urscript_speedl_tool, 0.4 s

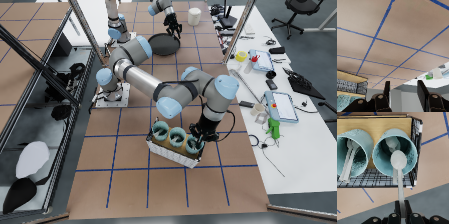R 143 649 200, -14 94 -31, 92 1 -38, 9. L 76 748 1106, 34 67 -66, 89 1 46, 40. Camera 1022, 0 88 48, 100 0 0

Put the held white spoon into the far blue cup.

speedl(in_tool([0.040, -0.009, 0.046, 0.00, -0.07, 0.00]), a=5) # right
rq_move(255) # right
speedl(in_tool([0.000, 0.000, 0.000, 0.00, 0.00, 0.00]), a=5) # left
rq_move(138) # left
